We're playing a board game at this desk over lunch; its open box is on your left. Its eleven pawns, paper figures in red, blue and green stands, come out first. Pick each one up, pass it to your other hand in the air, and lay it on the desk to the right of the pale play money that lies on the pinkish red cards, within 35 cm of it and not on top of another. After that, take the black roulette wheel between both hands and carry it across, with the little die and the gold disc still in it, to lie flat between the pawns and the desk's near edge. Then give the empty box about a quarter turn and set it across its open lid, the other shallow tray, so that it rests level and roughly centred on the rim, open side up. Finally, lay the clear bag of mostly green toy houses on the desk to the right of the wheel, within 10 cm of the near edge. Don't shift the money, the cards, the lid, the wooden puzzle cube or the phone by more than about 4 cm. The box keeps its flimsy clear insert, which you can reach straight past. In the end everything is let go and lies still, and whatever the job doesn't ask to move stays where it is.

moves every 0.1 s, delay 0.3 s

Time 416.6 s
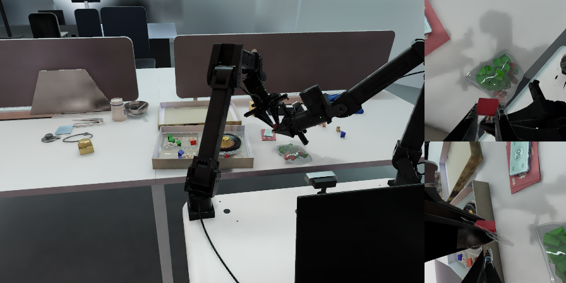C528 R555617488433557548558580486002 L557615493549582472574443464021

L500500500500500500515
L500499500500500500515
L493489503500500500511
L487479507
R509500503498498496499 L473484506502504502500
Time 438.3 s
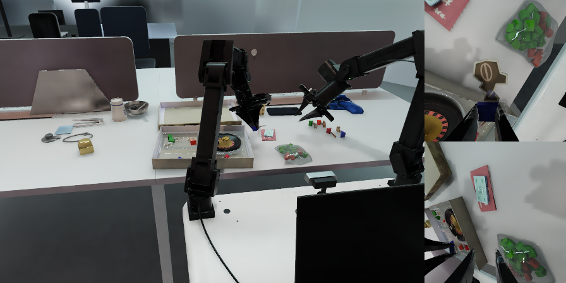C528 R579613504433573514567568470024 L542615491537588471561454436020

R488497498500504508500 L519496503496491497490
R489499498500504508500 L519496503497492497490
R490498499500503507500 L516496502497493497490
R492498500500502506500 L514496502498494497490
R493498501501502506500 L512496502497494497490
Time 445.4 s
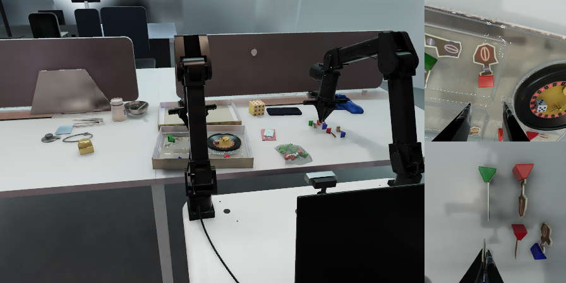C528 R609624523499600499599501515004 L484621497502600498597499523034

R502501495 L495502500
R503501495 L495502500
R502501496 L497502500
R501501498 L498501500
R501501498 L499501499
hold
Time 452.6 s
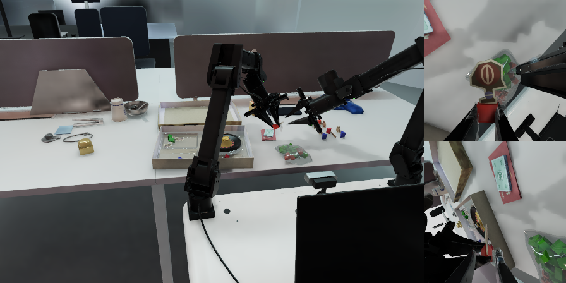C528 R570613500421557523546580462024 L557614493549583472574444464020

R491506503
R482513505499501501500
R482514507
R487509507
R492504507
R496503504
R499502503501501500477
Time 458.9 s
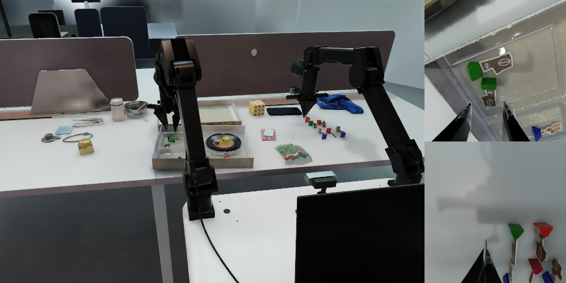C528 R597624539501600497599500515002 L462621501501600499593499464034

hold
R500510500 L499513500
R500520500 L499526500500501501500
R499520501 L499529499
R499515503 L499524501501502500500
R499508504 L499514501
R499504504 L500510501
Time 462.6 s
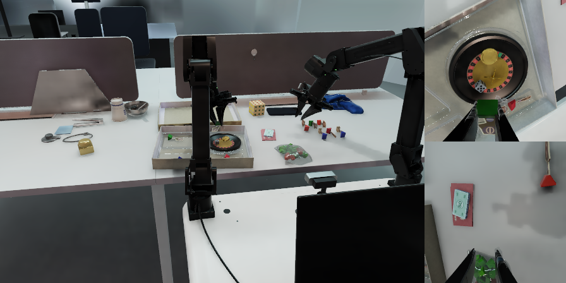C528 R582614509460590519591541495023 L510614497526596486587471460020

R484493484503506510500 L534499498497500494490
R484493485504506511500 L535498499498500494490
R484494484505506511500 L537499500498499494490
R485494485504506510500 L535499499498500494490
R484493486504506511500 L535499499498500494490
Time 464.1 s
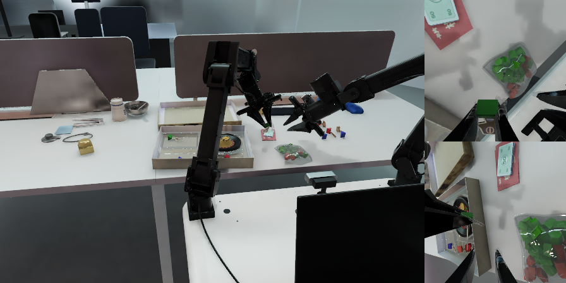C528 R565612485437565542567573487023 L551614493545586475577449462020

R493499500502503505500 L511499500499500497490
R493498500502503505500 L511498501499500496490
R493498501502503505500 L511499501499500496490
R495497502501502504500 L508499501
R497497502501501503500 L505498500
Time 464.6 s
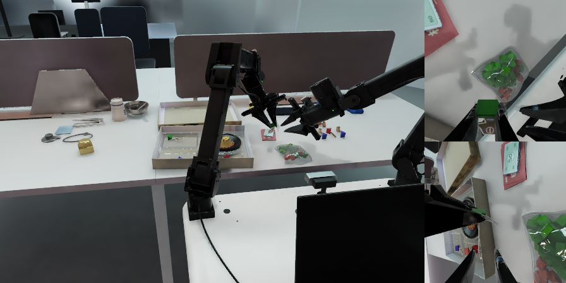C528 R562612484434560546561578487023 L555615493548584473575445463020

R498497502 L503498501
R498498501 L503498501
R498497501 L503498501
R499498501 L503498501
L502499501
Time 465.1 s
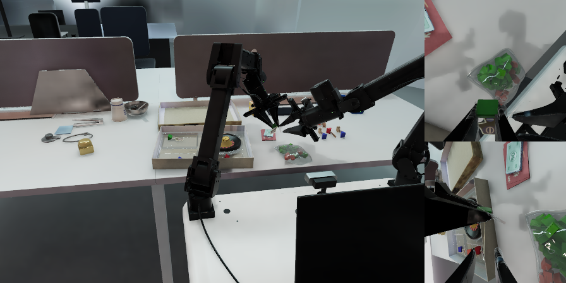C528 R561612484433558547559580487023 L557615493549583473574444463020

hold
hold
hold
hold
R493505508501499499500
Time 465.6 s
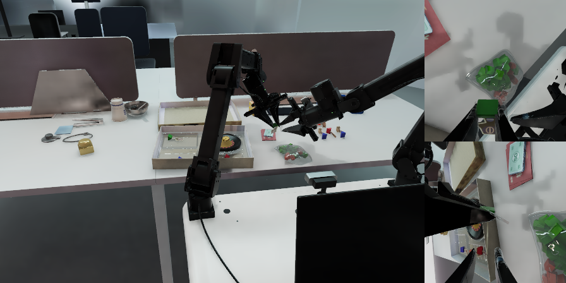C528 R561612484433557548558580487023 L557614493550582473574443463020

R486510516502499499500
R485508515
R486503510
R490500505
R494499503
R497497501501499501477
R498497501500499501477
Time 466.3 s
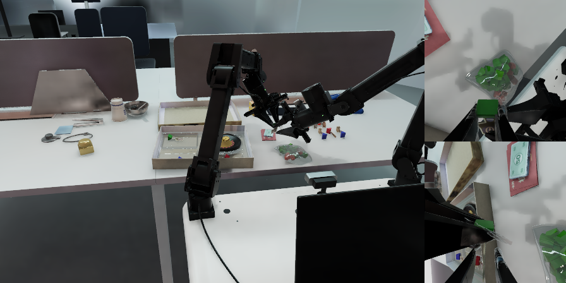C528 R556617489434557548560579488023 L557614493550582473574443463020

R498498500500499500489
R497496500
R497496501
R498497501
R498497500 L500500499500500500515
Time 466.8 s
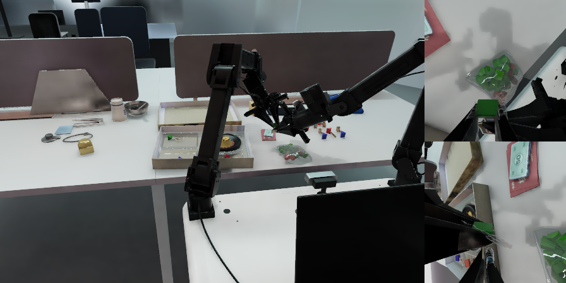C528 R556617489434558548560579487005 L557614494550582473574443463020

R498497500 L499499499500500500515
R499498500 L493489502500500500511
R502503499 L486479507
R507504502498498495496 L475481508502505502495
R512504504497496492496 L467491505503510504494
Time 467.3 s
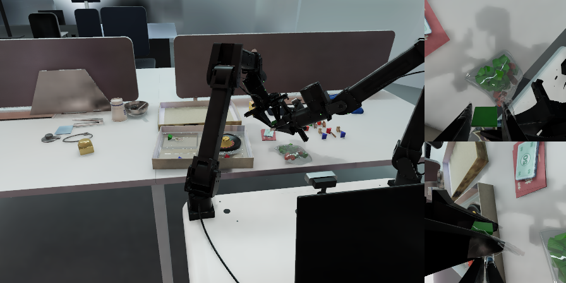C528 R555615490432556548559580489005 L557613494550582473574443463034

R516502507496495490496 L462499503505513506500
R518503506496495490496 L461501504508513505500
R519504506495495489496 L461502504508513505500
R520504506495494489496 L461501504507514505500
R520503506495494489496 L461500503509514505500
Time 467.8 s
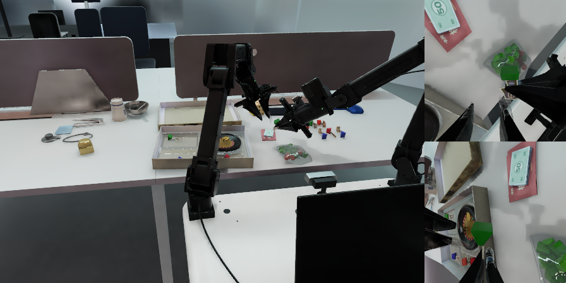C528 R560615493436564543566574489005 L544609497544586473571449451029

R520504505495494489496 L461501504510514505500
R519505505495494489496 L461502504509514506500
R520506505495494489496 L461501505508513507500
R520506505495494488496 L461502504507513507500
R520505505495494489496 L461501503506513507500
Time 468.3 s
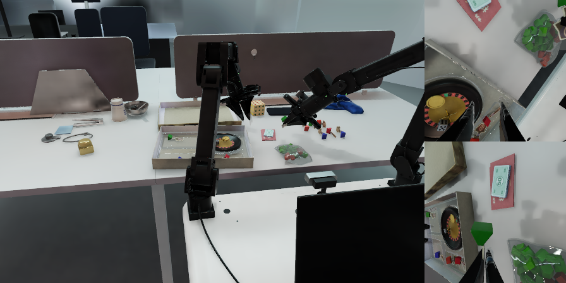C528 R568614498444575534578562491005 L527610500533591476562460432029

R520506505494494489496 L461502503506514507500
R521506504494494489496 L461502503506514508500
R520506504494494489496 L461502503506514508500
R520506504494494489496 L461502504506513507500
R520506504494494489496 L461502504504513507500
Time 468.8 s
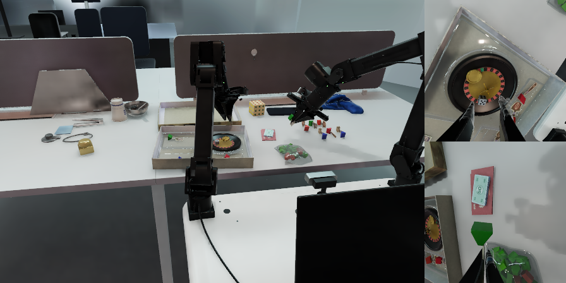C528 R576615503454585525587549494005 L511612502519596480551473418029

R521506504494494489496 L461502504502514507500
R521506504494494489496 L461503504500514507500
R521506504494494489496 L461505502499514507500
R522507504494494488496 L461506502501514507500
R522507504494494488496 L461505503503514506500
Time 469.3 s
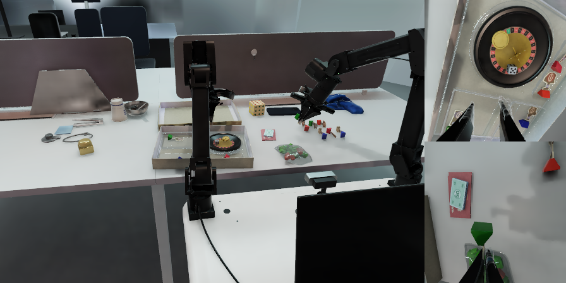C528 R584616507465592516594535499005 L494613505507598483536482408029

R522508504494495488496 L461505504504514506500
R522508504494495488496 L461504504505514506500
R522509504494495489496 L462503504506514506500
R520509502495495490496 L465503504506513506500
R515507500496496492496 L474501503504509505500
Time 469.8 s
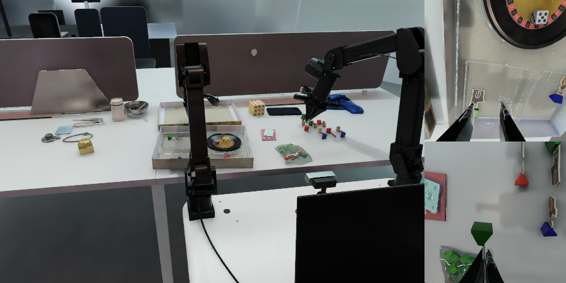C528 R592618512479598508598520506005 L478617506497599486518487402029

R511507499496497493496 L479501503503508504500
R510508499496498493496 L481501502503508504500
R511508498496498493496 L481501501503507504500
R510506498496498494496 L483500501503506504500
R507504497497499495496 L488499501502504503500
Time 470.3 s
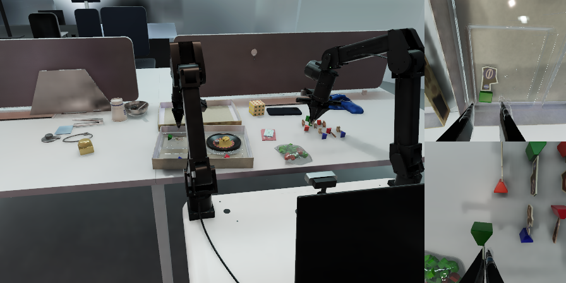C528 R597620514489599503599511511005 L468620507491599493503493400029

R506505496497499495496 L491499500502504503500
R505505496496499495496 L490500500502504503500
R505506496496498495496 L489501500502504504500
R505506495496498494496 L488501500502505504500
R505506495496498494496 L488501500502505504500
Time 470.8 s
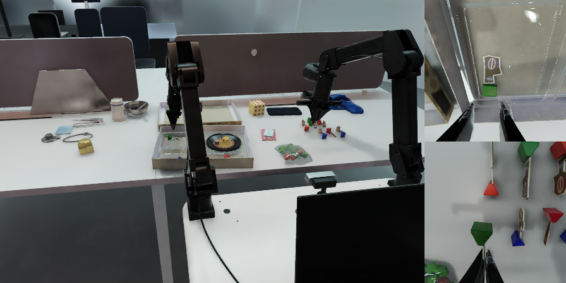C528 R599622515495600501599505513005 L464621508488599497496497400029

R504504495497499495496 L491499500502503503500
R504502495498500497496 L494497500501502503500
R504501495498500498496 L495496499
R504501496 L495496499
R503501496 L496496499
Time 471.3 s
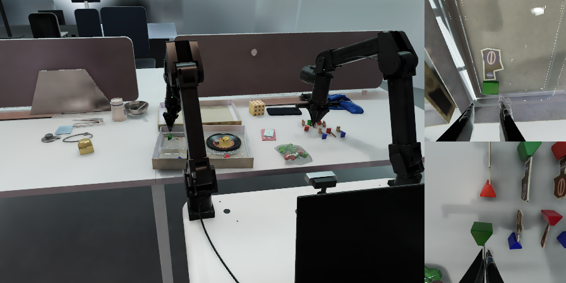C528 R600624515499600499599501516005 L461623508486599500491499400029

R503501496 L496497499
R502501498 L497498499
R501501499 L498499499
hold
hold
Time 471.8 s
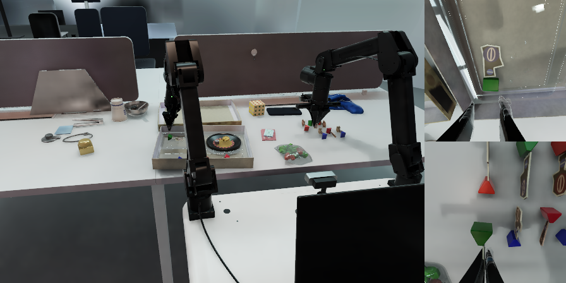C528 R600624514500600498599500516005 L461622508484599500490499401029

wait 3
R500510500 L501513500500502500500
R500520499 L501526500500504500500
R500522500 L502528502501505500500
R499518502 L501524504501506500500
R499511503 L501517503501504499500
R499507503 L502513502
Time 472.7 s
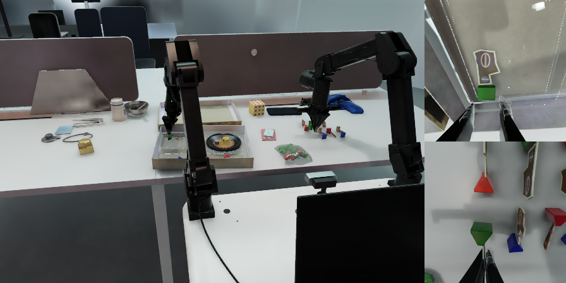C528 R601630513501600496599499516005 L461628507483599501487499401029

R499503502 L502508501
R499502502 L501506501
R500501501500500500520 L501505500499500499481
R500501501500500500520 L501504500499500499481
R500500501501500500515 L502504500499500499489
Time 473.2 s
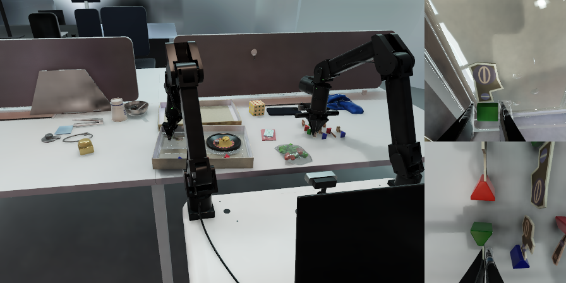C528 R601633514501600497599500516005 L461632508483599503483500401029

L502504500499500499490
L501503500499500499490
L501502500
L501502500
R500485500 L501488500
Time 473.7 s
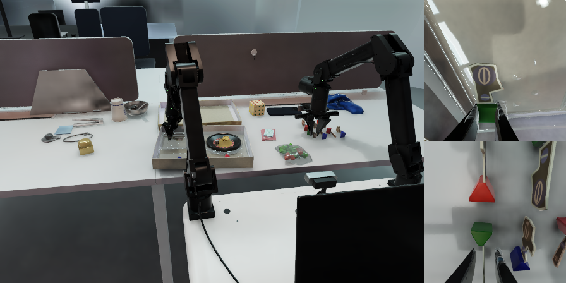C528 R601633514501600497599499516023 L461633508484599502483500401020

R500471500 L500474500
R498470500500502504500 L511466498498494498490
R497477497500504508500 L522465495496489497490
R497487496499504509500 L524473493496489496490
R494488495499504509500 L528481491495488496490
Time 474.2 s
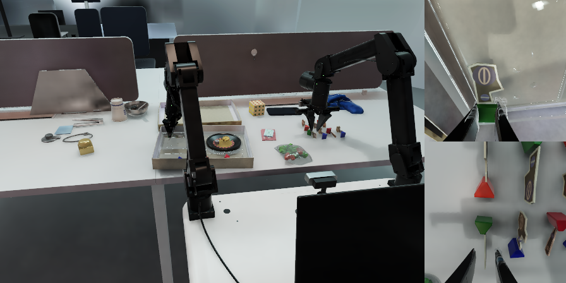C528 R600626515500600499599500516023 L461627509485599501485498401020

R491488495499505510500 L532486491494486496490
R490488495499505510500 L532488493495487496490
R489489495500505511500 L533491492495486495490
R487490494500505511500 L535491491495485495490
R487490495500504510500 L532492492495487496490
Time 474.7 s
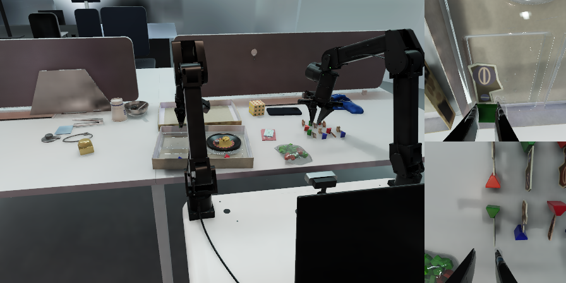C528 R598620513486599499599514509023 L475618507491599492501492400020

R487491496500505511500 L534493492495487496490
R486492494500505511500 L535493492494485496490
R486492495500504510500 L533494493495486496490
R485491496501504511500 L534494492496486495490
R483492494500505512500 L536494492498486495490
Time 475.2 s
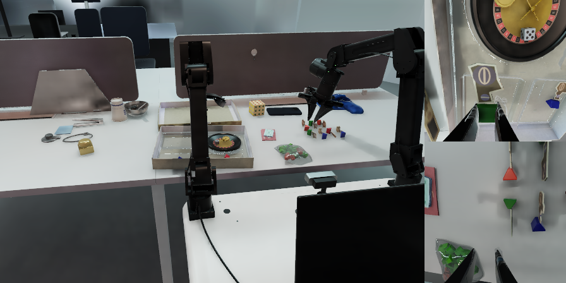C528 R594616510472596501596528502023 L490616504500599483520484403020

R484492494500504511500 L534494494498487495490
R484492495500504511500 L535493494498487495490
R483492495501505512500 L536493494496485495490
R484493495501504511500 L534493494496487495490
R483493495501504511500 L534494493495487495490
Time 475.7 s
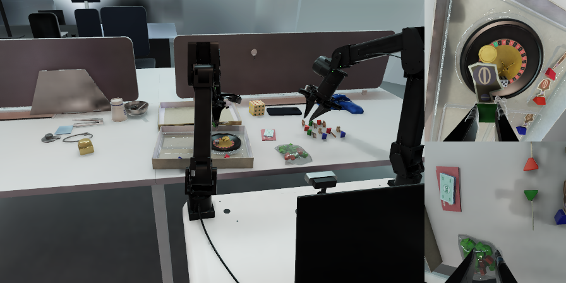C528 R589614507459591504591541495023 L506616502510597479537477410020

R482493495500504512500 L536496493494486494490
R483493496500504511500 L534496493495487495490
R483493496500504511500 L535496494494487495490
R482493496501505512500 L537496494492486496490
R483494496501504511500 L534496494492487496490
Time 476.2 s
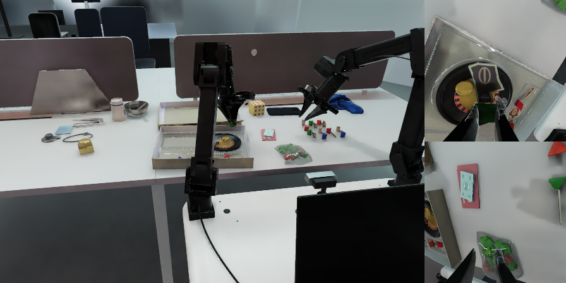C528 R583612504447584508584554489023 L522615499522594475551467421020

R482494497501504512500 L535496493492486496490
R481494497501504512500 L536496494494485496490
R482494497501503511500 L535496495495487495490
R483494498501503511500 L532496496495488495490
R485496499501503511500 L527496497496488496490
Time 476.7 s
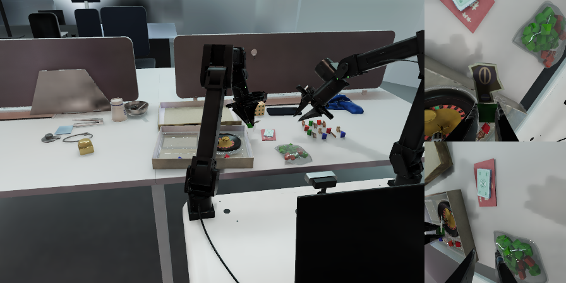C528 R577611502436576514574565483023 L538615497532590470564456436020

R486496499501503510500 L524498497496489496490
R488495500501502509500 L520497497497491497490
R490495501501502508500 L516495498498491496490
R492496501501502507500 L514494498498492497490
R492497501501501507500 L512493499499493497490
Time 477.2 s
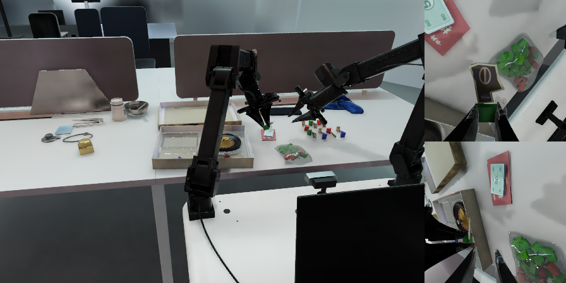C528 R572611501429568518565574480023 L550616495541586470570449450020

R493496501501501506500 L511493499499495497490
R493496500501500506500 L510493499499495497490
R493497500501500506500 L510493499499495497490
R493497500501501506500 L510493499499495497490
R494496500501500504500 L507493500500496497490
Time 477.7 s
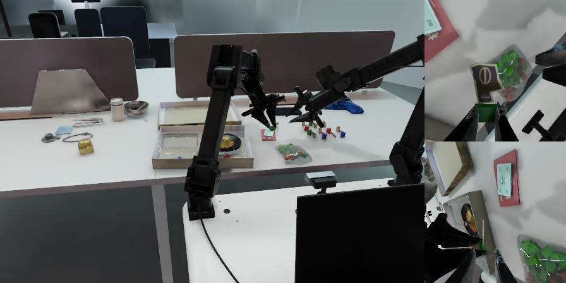C528 R570612501425563521559578478023 L555616494546584471573446459020

R496496501501499503500 L504493500501498498490
R497496501 L502493500
R496496500 L501493500
R496496500 L501493500
R498497501 L501493500
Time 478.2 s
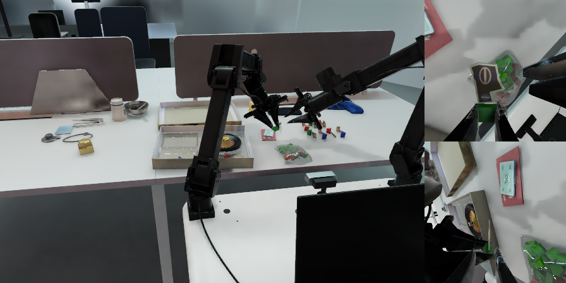C528 R569612501423560522556580477023 L557616494549583472574444463020

L501494500
L501497500
L501498499
hold
hold
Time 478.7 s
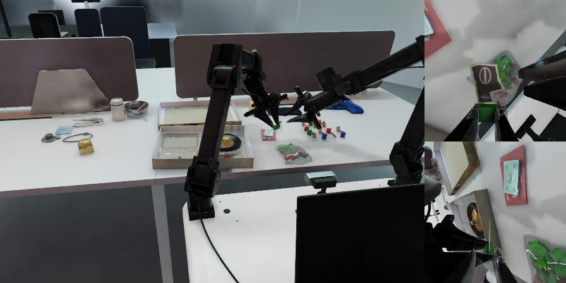C528 R568611501422559522555581478023 L557615494550583473574444463020

hold
hold
R493506504
R485511508499501500500
R485511508
R489508507
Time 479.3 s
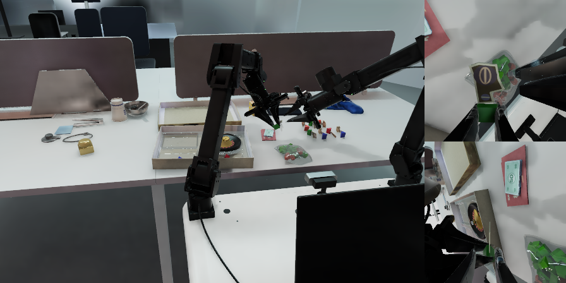C528 R568612502422558522554581478023 L558614494550583473574444463020

R494505505
R497503503
R499501502501502500477
R500500502501502500477
R501501502500501499489
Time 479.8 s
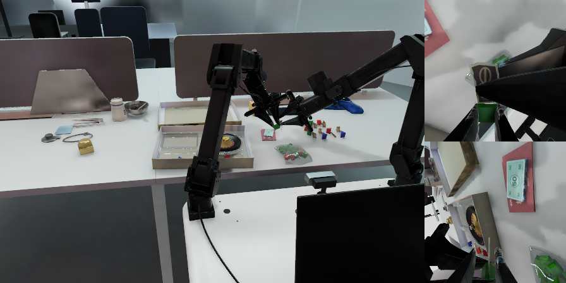C528 R562616503422558521554581477023 L558614493550583473574444463020

R499498502
R499498501
R500498501
R500498501 L500500500499500500515
L500500500499500500515
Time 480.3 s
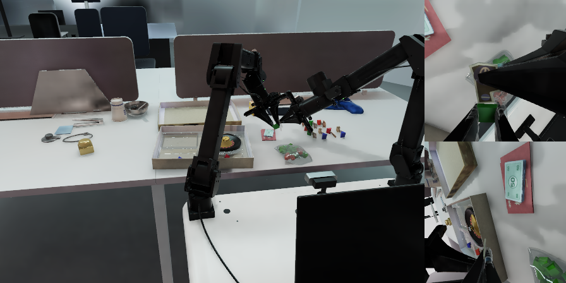C528 R563616503422559522555580477001 L557614494550582474574443463020

L494490503500500500511
R501502500 L486480509
R504502503500499496500 L475482504503504501495
R507502507500496492500 L467491496505510502495
R510504510499495489499 L463498491507513502500
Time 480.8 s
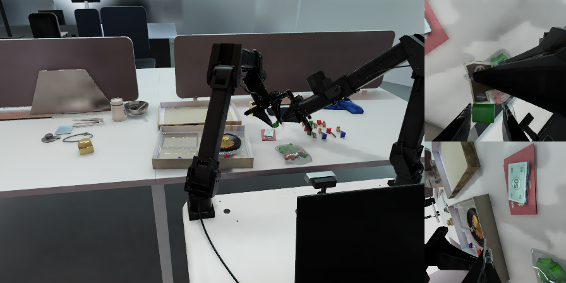C528 R562615504422558522554581477001 L556610495550582474574443463034

R513508510498494487499 L463498491508514502500
R514508510498494487499 L464500491509514502500
R515507511498494487499 L464502490509514502500
R515507511498494487499 L463502490509513502500
R514508510498494488499 L464502491509513502500
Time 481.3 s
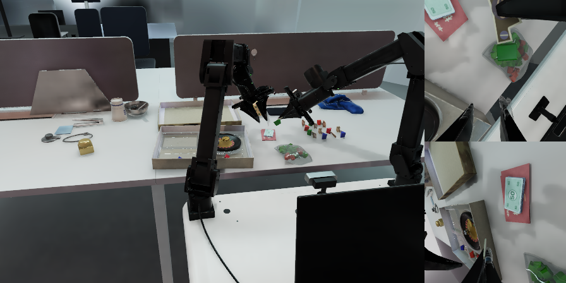C528 R565614510429568518566573482002 L542609491544585472567448447029

R514508509498494488499 L464503491509514502500
R515507510498494487499 L464503491509514502500
R515507510498494487499 L464504491509514502500
R515508510497494487499 L465504491509514502500
R515508509497494488499 L465504490509514502500
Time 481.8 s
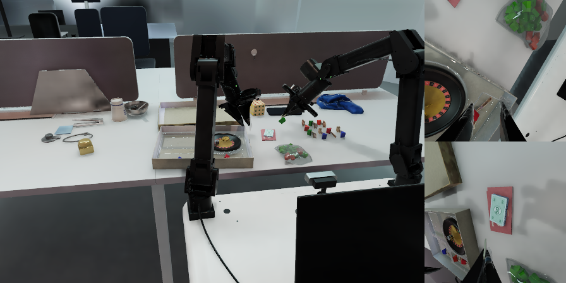C528 R570615517441580512579561487002 L526610486537589474555456429029

R515507509497494488499 L464504490509514502500
R515507509497494488499 L464505490509514502500
R515508509497494487499 L465505490508515502500
R516508509497494487499 L465505490508515502500
R516508509497494487499 L465505490508514503500
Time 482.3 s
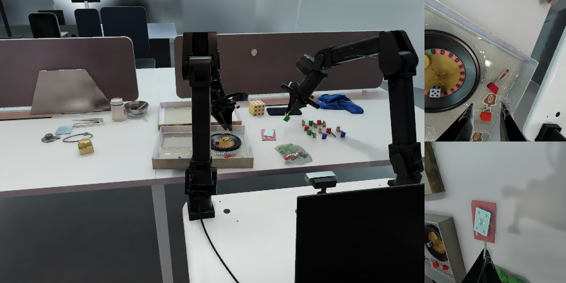C528 R575615524454589507588546494001 L510612480531593479540467415029

R516508509497494488499 L465506490509514503500
R516509508497494488499 L465506489509514502500
R516509508497494487499 L465506489508515502500
R516510508497494487499 L465506489508515503500
R515511507496494487499 L466507489508515503500
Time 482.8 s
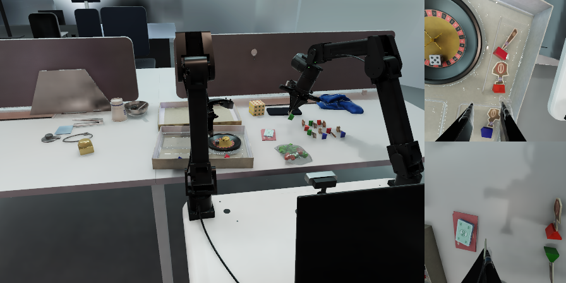C528 R580617531470595503595530501001 L496614475526595485523479405029

R515512505496495488499 L468507490507513502500
R512509501496496491499 L477505494505510502500
R510508500497496493499 L482505495504509502500
R508508500497497493499 L483505494504508502500
R508509500497497493499 L483505494504507502500
